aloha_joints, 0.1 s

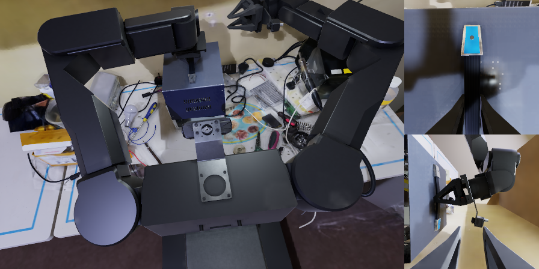R joints -103 40 102 -69 -10 1 -81, 605 -118 322, -34 94 -1, 1 1 100, 29. L joints 114 -13 -95 97 118 80 -70, 567 20 231, 26 1 -97, -5 -100 -2, 18. Torso joints 163. Base. Camera -26 1 697, 54 2 -84, -10 -99 -9
[1.998, -0.221, -1.653, 1.695, 2.065, 1.400, -1.225, 0.18, -1.794, 0.691, 1.782, -1.209, -0.178, 0.015, -1.414, 0.29, 0.163, 0.000, 0.000, 0.000]

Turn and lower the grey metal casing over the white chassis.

[1.985, -0.221, -1.650, 1.699, 2.065, 1.406, -1.217, 0.00, -1.794, 0.691, 1.782, -1.209, -0.178, 0.015, -1.414, 0.30, 0.163, 0.000, 0.000, 0.000]
